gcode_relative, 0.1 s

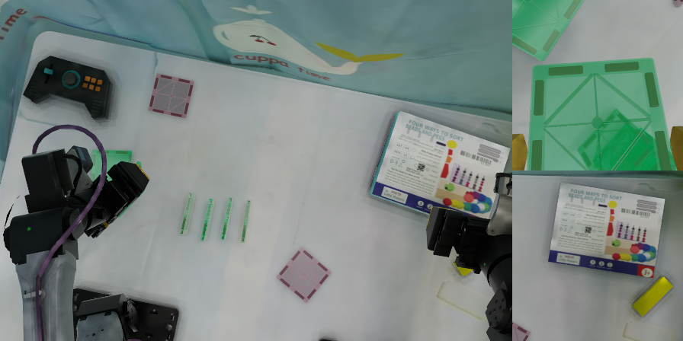R 279 -271 303, 47 0 -89, 3 -100 2, 93. L 222 253 110, 34 -28 -90, 71 -55 44, 74. Camera 220 32 1087, 9 1 -100, 20 -98 1

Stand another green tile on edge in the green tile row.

T2 G91 G1 X-0.9 Y-5.9 Z1.5 A-2.6 B2.0 C2.2 S62.1
